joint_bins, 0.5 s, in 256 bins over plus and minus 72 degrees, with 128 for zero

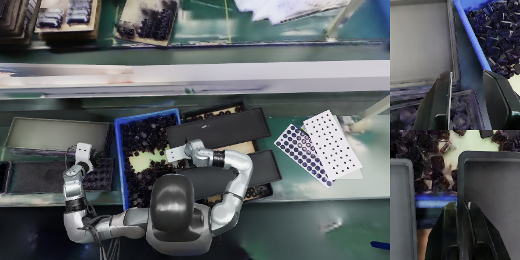R joints -92 -41 65 -19 28 63 54, 258 6 109, 5 33 -94, 96 23 14, 5. L joints 19 79 48 -4 -62 52 -31, 262 355 149, 73 -15 -67, -19 -98 1, 25. Camera 7 -47 1110, 35 0 -94, 0 -100 0

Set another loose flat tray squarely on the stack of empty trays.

140 90 134 109 109 60 150 0 129 125 111 112 141 90 94 98
